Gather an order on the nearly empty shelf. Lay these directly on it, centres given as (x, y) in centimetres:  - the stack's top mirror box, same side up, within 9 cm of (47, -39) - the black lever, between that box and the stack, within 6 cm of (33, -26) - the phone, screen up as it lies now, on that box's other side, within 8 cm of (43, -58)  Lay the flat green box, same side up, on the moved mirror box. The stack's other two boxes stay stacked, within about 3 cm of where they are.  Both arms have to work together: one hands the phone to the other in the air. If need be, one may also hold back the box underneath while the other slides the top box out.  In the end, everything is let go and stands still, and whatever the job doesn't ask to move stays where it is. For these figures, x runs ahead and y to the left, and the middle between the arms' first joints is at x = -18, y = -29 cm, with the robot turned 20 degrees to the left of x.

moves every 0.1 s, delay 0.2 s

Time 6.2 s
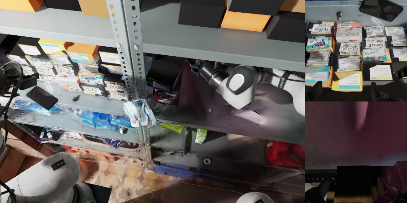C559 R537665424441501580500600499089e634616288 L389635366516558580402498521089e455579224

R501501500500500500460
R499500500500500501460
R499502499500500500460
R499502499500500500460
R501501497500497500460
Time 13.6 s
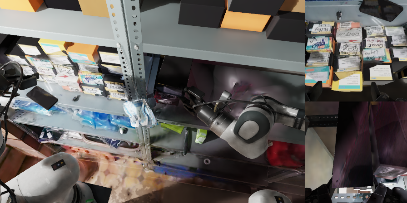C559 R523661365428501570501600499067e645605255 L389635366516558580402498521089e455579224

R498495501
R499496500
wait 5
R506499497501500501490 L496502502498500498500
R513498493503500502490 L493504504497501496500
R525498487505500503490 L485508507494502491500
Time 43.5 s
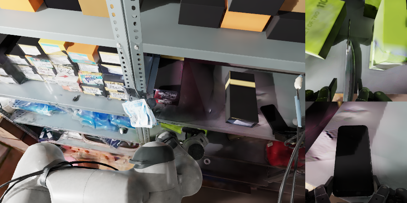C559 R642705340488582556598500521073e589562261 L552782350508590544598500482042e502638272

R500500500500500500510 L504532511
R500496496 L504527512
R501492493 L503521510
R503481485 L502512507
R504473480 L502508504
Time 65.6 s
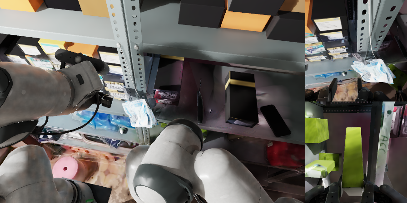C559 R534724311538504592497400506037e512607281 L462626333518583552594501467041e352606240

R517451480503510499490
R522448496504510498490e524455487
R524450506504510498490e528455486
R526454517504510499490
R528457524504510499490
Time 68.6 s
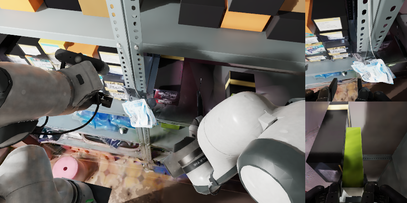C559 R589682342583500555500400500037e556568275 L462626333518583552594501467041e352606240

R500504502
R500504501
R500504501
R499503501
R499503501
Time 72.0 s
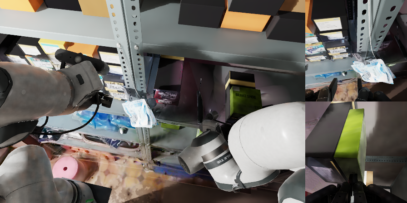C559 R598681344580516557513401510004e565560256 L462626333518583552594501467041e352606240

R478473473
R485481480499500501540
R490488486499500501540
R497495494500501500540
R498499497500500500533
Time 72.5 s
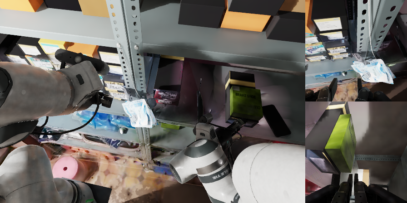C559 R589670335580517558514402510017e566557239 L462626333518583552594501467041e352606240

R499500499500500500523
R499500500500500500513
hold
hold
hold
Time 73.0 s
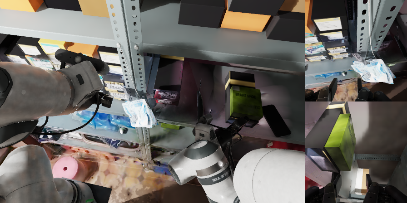C559 R589669334580517557514401510050e566557237 L462626333518583552594501467041e352606240

hold
hold
hold
hold
hold
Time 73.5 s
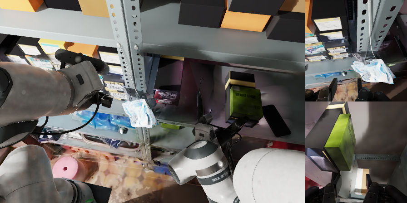C559 R588669334580517557514401510050e566557237 L462626333518583552594501467041e352606240

hold
hold
hold
hold
hold
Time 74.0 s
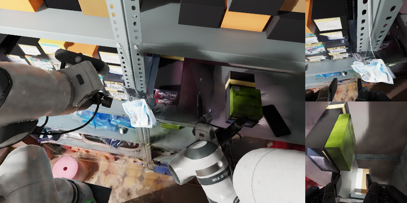C559 R588669334580517557514401510050e566557237 L462626333518583552594501467041e352606240

hold
hold
hold
hold
hold
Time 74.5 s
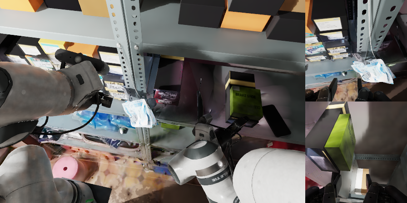C559 R588669334580517557514401510050e566557237 L462626333518583552594501467041e352606240

done
